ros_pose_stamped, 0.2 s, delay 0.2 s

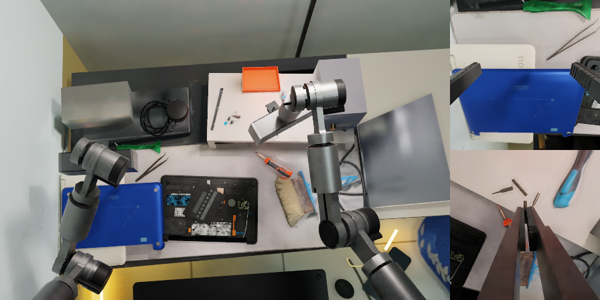R 518 -143 122, 9 3 -99, 43 -90 1, 3. L 444 280 127, 11 5 -99, 0 -100 -5, 92. Camera 159 8 1310, 26 -1 -97, -7 -100 0
right_pose: {position: {x: 0.5180, y: -0.1428, z: 0.1217}, orientation: {x: -0.974, y: -0.220, z: -0.050, w: 0.007}}
right_gripper: {position: 0.0030}
left_pose: {position: {x: 0.4438, y: 0.2804, z: 0.1274}, orientation: {x: -0.998, y: 0.002, z: -0.057, w: 0.025}}
left_gripper: {position: 0.0920}

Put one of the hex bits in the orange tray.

right_pose: {position: {x: 0.5775, y: -0.1258, z: 0.1095}, orientation: {x: -0.967, y: -0.211, z: -0.143, w: 0.022}}
right_gripper: {position: 0.0000}
left_pose: {position: {x: 0.4428, y: 0.2803, z: 0.1252}, orientation: {x: -0.998, y: -0.001, z: -0.062, w: 0.023}}
